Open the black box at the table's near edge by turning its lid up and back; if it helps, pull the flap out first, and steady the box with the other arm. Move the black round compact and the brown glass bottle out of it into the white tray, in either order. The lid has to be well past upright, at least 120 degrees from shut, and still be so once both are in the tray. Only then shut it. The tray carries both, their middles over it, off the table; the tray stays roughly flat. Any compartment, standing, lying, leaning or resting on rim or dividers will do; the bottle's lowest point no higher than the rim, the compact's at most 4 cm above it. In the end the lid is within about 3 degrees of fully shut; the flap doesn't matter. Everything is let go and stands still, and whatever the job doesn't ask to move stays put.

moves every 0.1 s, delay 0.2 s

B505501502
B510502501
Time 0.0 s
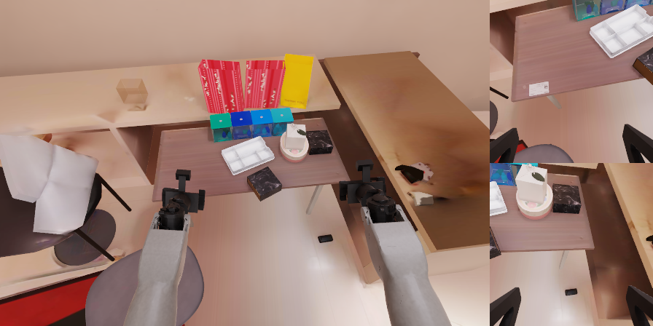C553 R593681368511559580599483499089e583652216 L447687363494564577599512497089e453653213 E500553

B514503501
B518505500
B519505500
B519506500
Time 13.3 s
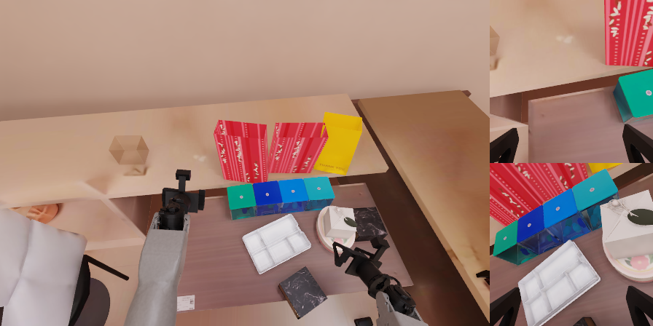C553 R580708313479553582587548492089e567645168 L447687359495564577599512496089e452653209 E500553

R492519467500501512500
R497518472499501508500
R496518471499501508500e505492484
R492517470500501510500e507492484
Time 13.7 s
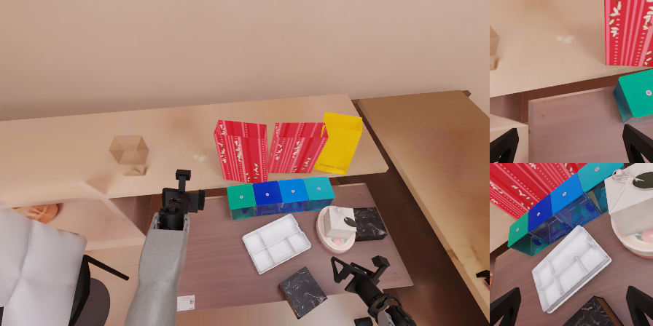C553 R577714302472549583581559492089e568643162 L447687359495564577599512496089e452653209 E500553

R490518467500501512500
R497518471498501508500
R496517472499501508500
R495516471500501510500
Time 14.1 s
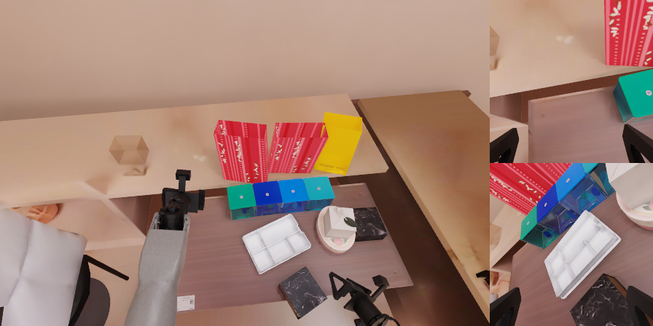C553 R573720292467544583571570491089e568640157 L447687359495564577599512496089e452653209 E500553

R493519467500502511500e505494489
R495518472499501508500e507494490
R494520472499500509500
R496520472499501511500
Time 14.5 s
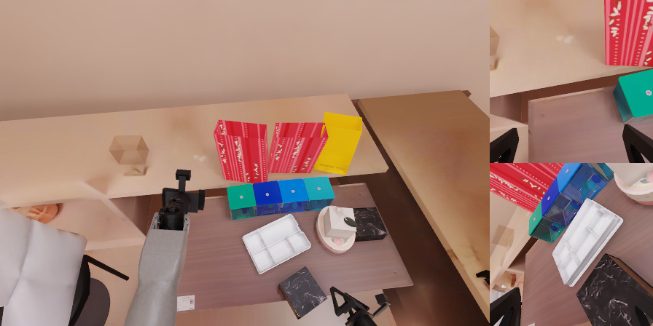C553 R571725282463538585561579491089e568638153 L447687359495564577599512496089e452653209 E500553

R496523471499502512500
R496528472500502512500
R496532476500501513500
R497530482500501511500e508509516
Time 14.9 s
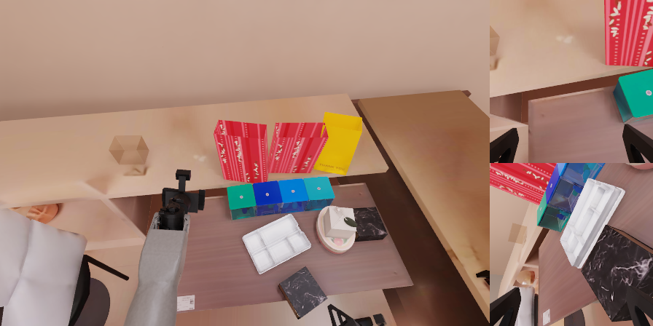C553 R568733271458532585548587491089e569638153 L447687359495564577599512496089e452653209 E500553

R499529490500501510500
R500532493500501510500
R502533495500501509500
R502533499500501509493
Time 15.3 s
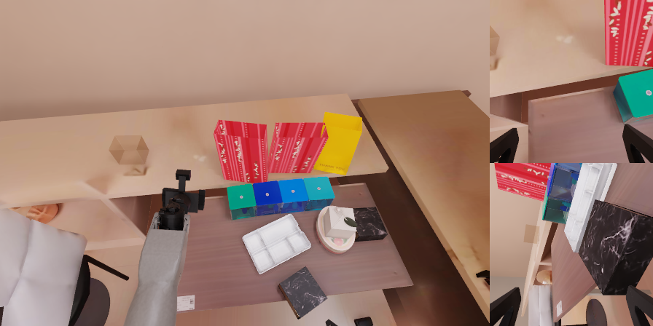C553 R566745262455524586532594490089e571641159 L447687359495564577599512496089e452653209 E500553

R502535502500501510493
R502537504500501510500
R502530507501501508500e505518570
R503523508501501506500e505514567
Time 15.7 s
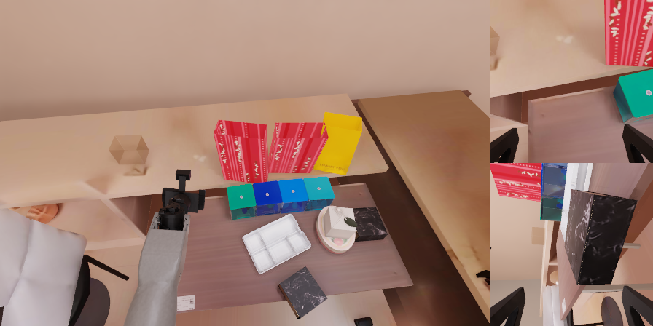C553 R566758259453518587519598490082e572648175 L447687359495564577599512496089e452653208 E500553

R503524507500501507500e504519559
R502525506500501507500e503525541
R502526506500501506500
R501519503500500504500 L500506500
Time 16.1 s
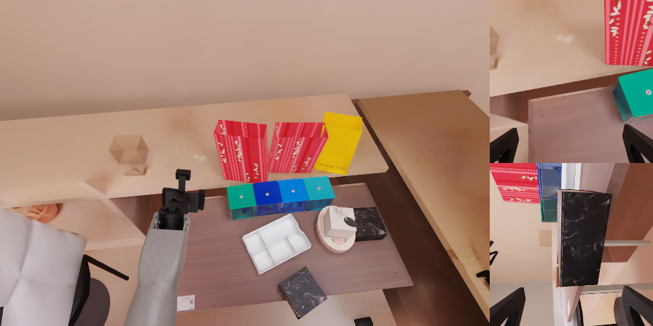C553 R566766260453512587509599491081e574653195 L447686359495564576599512496089e452654208 E500553

R499513502 L499505500
R497505506
R496500511 L499496500
R496499510 L499496500
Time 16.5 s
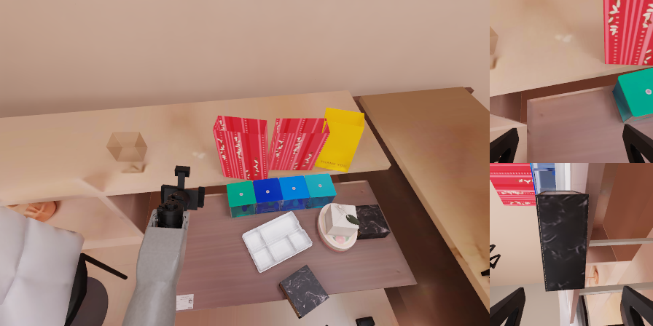C553 R563763266453510588504599490081e571652205 L445681364496564576599512495089e449652214 E500553

R496501506
R496503503
R496503504
R495502506
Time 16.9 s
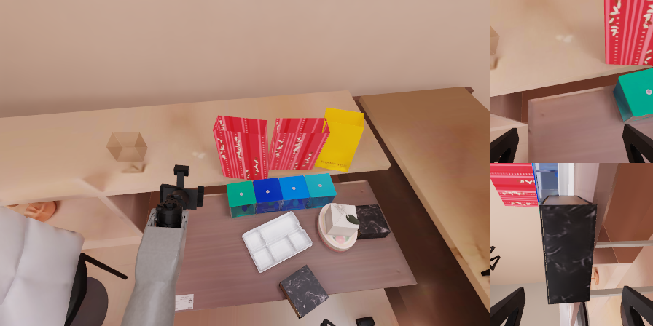C553 R563762270453510587505600492081e571652205 L444680364496564576599512496089e448652214 E500553

R496502505
R498502503
R499501503
R499501502
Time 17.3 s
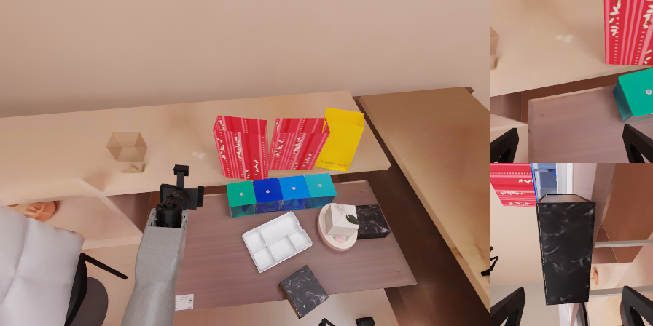C553 R562763270453510587505599491081e571652205 L445680364496564576599512496089e448652214 E500553

R499502501
R499503499 L500502500
R499503499
R499501501
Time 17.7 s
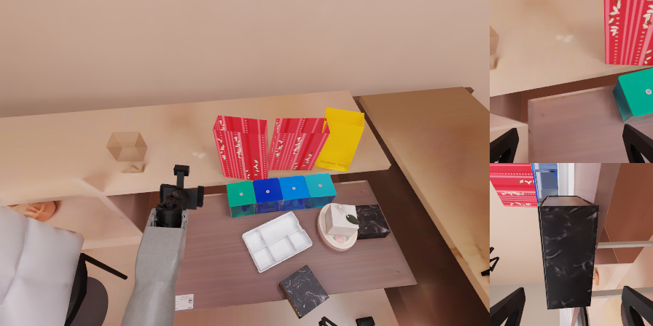C553 R562763271453510587505599491081e571652206 L445680364496564576599512496089e448652214 E500553

L501502500
L501502500
R500503498
R500503498
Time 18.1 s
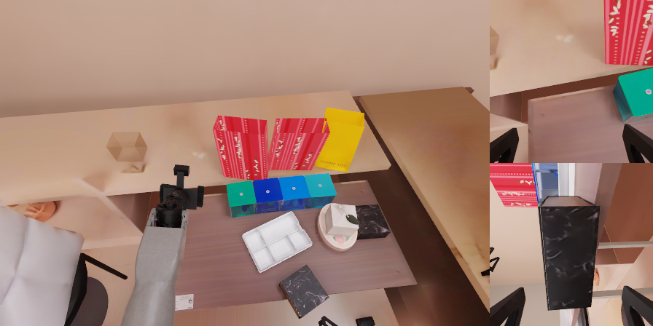C553 R562762272453509588505600492081e571652206 L445680364496564576599512496089e448652214 E500553

R500503499
R500502500
hold
hold
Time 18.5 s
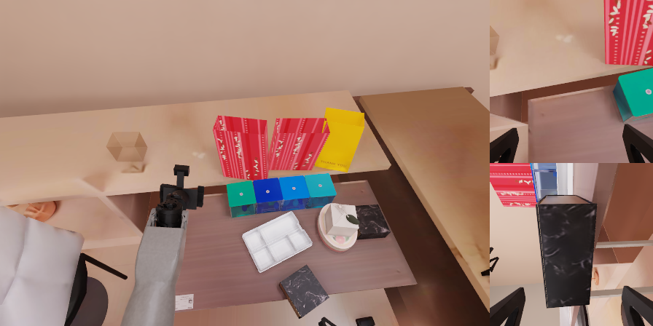C553 R562763271453510588505599491081e571652205 L445680364496564576599512496089e448652214 E500553

R496501509499500499500 L500502500
R491500516498499498500 L500502500
R492498512 L500502500
R492499509499499500500 L500502500
R494502508
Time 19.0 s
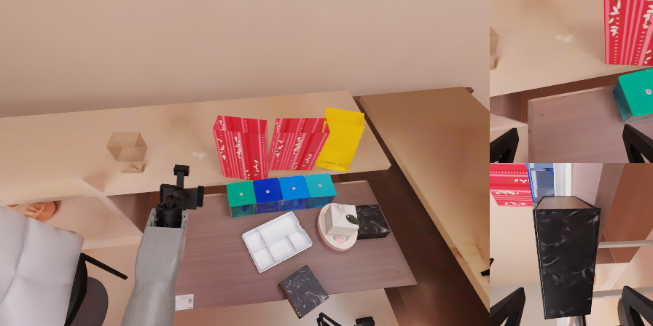C553 R560762275452512587506599490081e570652203 L445680364496564576599512496089e448652214 E500553

R495501509498500499500
R494501510499500499494 L500502500
R494500508500500500494 L500502500
R496502505
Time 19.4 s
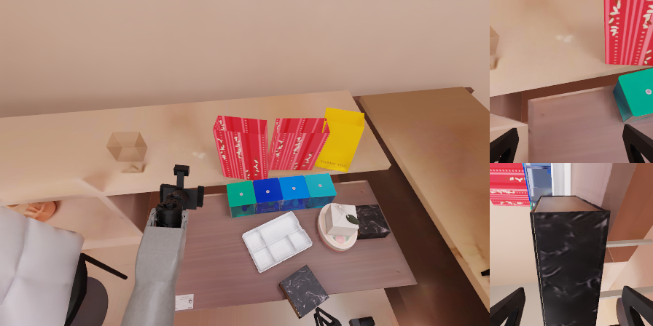C553 R557762279452515586508599487080e569651201 L445680364496564576599512496089e448652214 E500553

R497502506
R496502508 L500502500
R496502510 L500502500
R497502508
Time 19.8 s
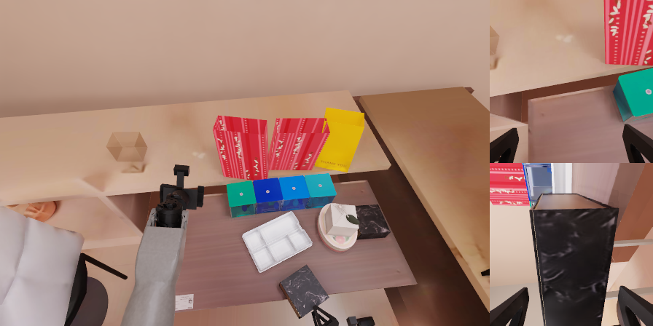C553 R556762280452515586507599487075e568651201 L445680364496564576599512496089e448652214 E500553

R499502504 L500502500
R500502501 L500502500
R500503500
R500503500 L500502500
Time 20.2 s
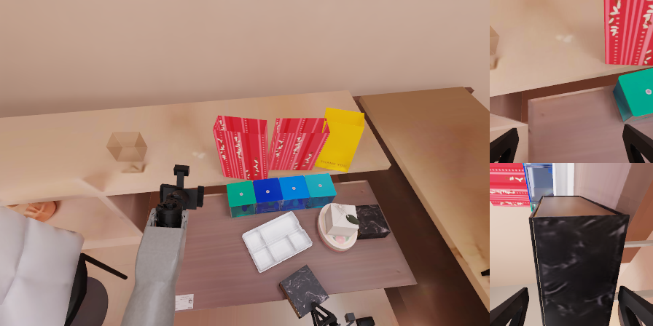C553 R555762283452515586507599487075e567652203 L445680364496564576599512496089e448652214 E500553

R500502501 L500502500
L500502500
L500502500
R500502500 L500502500
hold
L500502500
R500502500
R500502500 L500502500
R500502500 L500502500
R500502500500500500495 L500502500
R500502500500500500495
R500502500500500500492
R500502500500500500492 L500502500
R500502500500500500492
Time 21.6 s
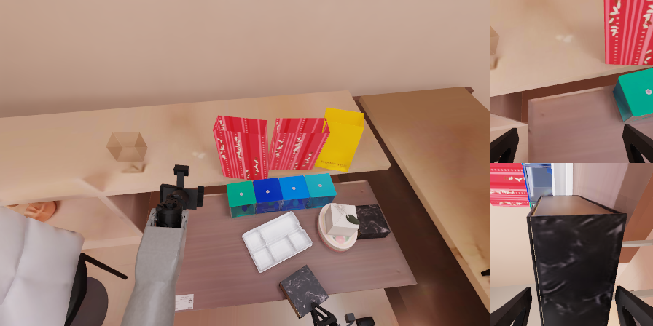C553 R555762282452515586507599487069e567652203 L445680364496564576599512496089e448652214 E500553

R500502500500500500492
R500501500500500500492
R500502500500500500492
R500501500501500500495 L500502500
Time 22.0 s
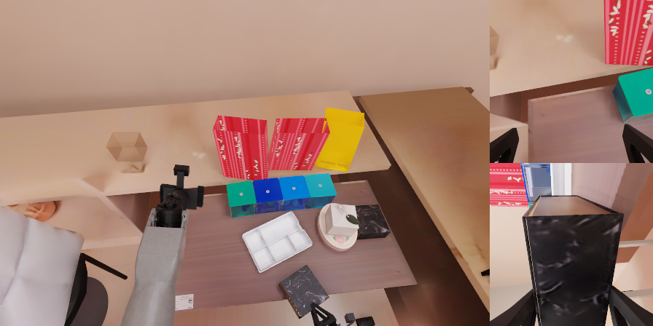C553 R555762282452515586507599487058e567652203 L445680364496564576599512496089e448652214 E500553

R500502500500500500495 L500502500
R500502500500500500506
R500502500 L500502500
R500502500
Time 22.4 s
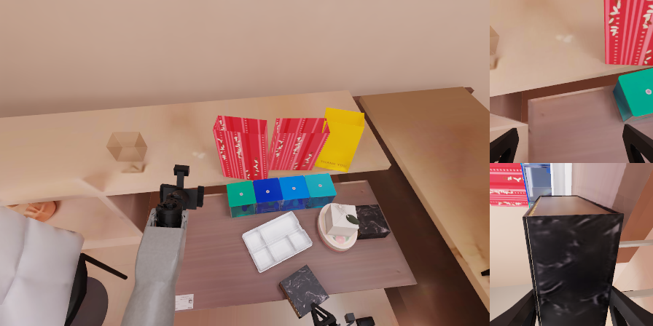C553 R555762283452515586507599487058e567651202 L445680364496564576599512496089e448652214 E500553

R500502500 L500502500
R500502500 L500502500
R500502500 L500502500
R500502500 L500502500
hold
L500502500
R500502500 L500502500
R500502500
R500502500 L500502500
R500502500
R502501498494500496500 L500502500
R503501496487500493500 L500502500
R502498492483500490500e493491439
R502499486482500489500e491489443 L500502500
R503499485482500490500 L500502500
R502498487484500491506
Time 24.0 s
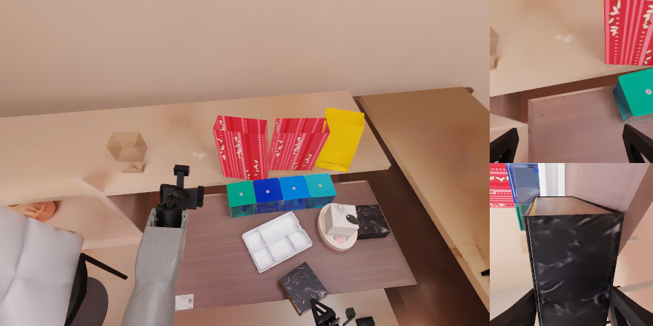C553 R555760284453531583515595474059e565649189 L445680364496564576599512496089e448652214 E500553

R501493489488500493500 L500502500
R501486491492500495500
R499479495497500499500e503492474
R497475498500500501500e507493477
